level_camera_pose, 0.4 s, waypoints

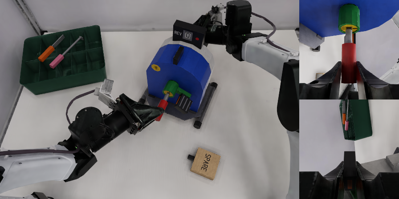R 60 532 530, -86 26 43, 24 96 -11, 16. L -10 544 277, 75 13 65, 27 -95 -13, 22. Camera 703, -5 86 50, 100 5 0
R515633382414526543524596489016 L498636319575513565527405487022

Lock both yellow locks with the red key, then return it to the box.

R515633382413526543524597489003 L498635321574512566527405487000
